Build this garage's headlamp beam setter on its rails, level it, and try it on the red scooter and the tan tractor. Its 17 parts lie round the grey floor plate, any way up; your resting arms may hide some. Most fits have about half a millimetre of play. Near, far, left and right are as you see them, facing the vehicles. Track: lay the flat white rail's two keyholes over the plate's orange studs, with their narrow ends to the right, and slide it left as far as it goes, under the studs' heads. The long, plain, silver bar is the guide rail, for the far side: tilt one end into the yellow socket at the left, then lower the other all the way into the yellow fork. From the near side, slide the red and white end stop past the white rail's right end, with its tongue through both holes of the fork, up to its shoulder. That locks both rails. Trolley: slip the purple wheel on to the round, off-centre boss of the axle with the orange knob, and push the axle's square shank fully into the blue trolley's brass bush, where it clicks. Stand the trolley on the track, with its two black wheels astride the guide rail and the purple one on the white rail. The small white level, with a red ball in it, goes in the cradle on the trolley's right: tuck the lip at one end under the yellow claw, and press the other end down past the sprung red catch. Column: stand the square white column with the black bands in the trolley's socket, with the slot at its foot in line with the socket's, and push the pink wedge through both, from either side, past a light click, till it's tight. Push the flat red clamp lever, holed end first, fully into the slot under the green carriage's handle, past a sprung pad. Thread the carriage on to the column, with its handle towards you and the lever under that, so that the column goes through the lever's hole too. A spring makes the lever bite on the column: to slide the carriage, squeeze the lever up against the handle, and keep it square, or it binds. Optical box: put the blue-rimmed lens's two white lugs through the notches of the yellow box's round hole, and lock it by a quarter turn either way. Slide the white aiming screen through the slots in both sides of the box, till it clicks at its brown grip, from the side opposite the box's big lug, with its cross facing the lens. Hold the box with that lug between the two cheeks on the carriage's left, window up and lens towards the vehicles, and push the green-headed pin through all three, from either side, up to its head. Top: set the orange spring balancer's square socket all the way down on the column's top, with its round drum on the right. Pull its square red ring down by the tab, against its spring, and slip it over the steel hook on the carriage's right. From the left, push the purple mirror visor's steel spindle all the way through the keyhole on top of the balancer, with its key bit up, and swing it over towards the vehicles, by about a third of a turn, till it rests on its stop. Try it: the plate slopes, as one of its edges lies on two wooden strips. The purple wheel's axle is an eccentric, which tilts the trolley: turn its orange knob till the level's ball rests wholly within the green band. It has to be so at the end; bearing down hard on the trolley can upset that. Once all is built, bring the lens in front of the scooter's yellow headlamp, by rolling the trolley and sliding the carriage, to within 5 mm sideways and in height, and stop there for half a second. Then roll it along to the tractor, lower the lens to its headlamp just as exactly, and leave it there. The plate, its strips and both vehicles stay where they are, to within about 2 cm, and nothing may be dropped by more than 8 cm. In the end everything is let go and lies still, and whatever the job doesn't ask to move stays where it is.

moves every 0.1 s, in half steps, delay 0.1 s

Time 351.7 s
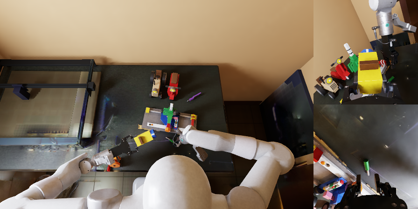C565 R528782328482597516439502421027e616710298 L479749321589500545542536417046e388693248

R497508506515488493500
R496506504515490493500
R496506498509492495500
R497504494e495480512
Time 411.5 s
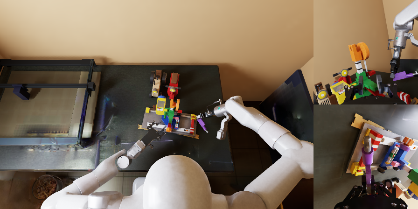C565 R560778361446584507419450470008e627687292 L511749342572476565569518430028e407735254

R499496452494468518494 L553530469526508521500e533532495
R499498452495468516494 L555530471526508521500e535532495
R498498456495468516494 L555530475526506523500
R494496457494466518494 L554530479526506523500
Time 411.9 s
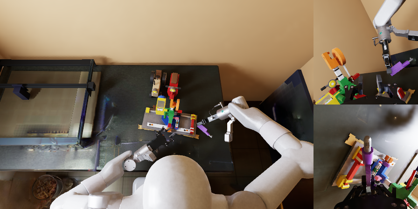C565 R559776350436576489435439454008e626688293 L523755335580476555560543433028e413741254

R498500478497480510494 L556530481526508523500
R501504494 L558528483528508525500
L559526488528508525500
L559524490526508525500
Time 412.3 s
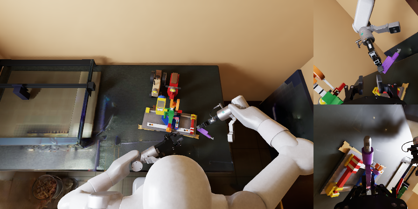C565 R558775347433572480445434448008e624688295 L534762330587481546546566440028e419745256

L561524494526506527500
L563524496526506527500e535518517
L564520500526508527500e538518522
L562518506524506524500
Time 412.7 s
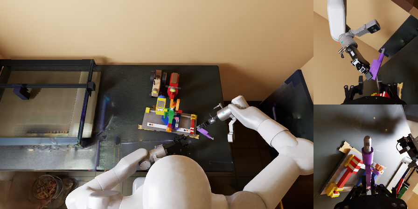C565 R558775346433572480445434448008e624688295 L547768328592491538528583452028e425748260

L537508508515502513500
L534508505513502513500
L535512509514504517500
L537504510515504515500
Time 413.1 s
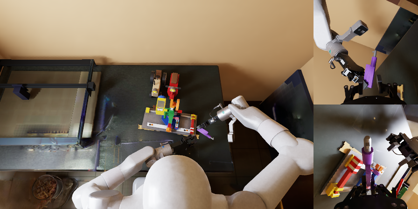C565 R559775346433572480445434448008e624688295 L556771329594498535516591462028e430750264

L525504508511502511500
L522504506507502509500
Re496492504 L517504508507502509500
Re496490504 L515502507507502507500
